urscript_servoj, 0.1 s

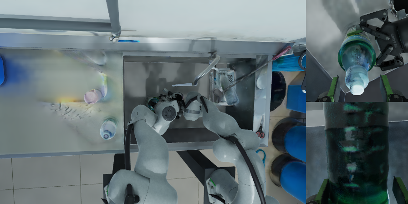R joints 12 82 9 -92 109 119 4, 456 87 115, 13 94 -31, -99 14 0, 88. L joints -16 39 -8 -129 19 165 -10, 456 80 259, -1 0 -100, -49 -87 0, 61. Camera 598 285 1506, -9 -14 -99, 0 -99 14
servoj([0.2091, 1.4330, 0.1623, -1.6027, 1.9071, 2.0700, 0.0686]) # right
rq_move(0) # right
servoj([-0.2721, 0.6746, -0.1357, -2.2474, 0.3262, 2.8809, -0.1665]) # left
rq_move(76) # left

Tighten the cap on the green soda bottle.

servoj([0.2060, 1.4570, 0.1669, -1.5849, 1.9455, 2.0634, 0.0464]) # right
servoj([-0.2819, 0.7045, -0.1231, -2.2274, 0.3331, 2.9006, -0.1687]) # left
rq_move(75) # left
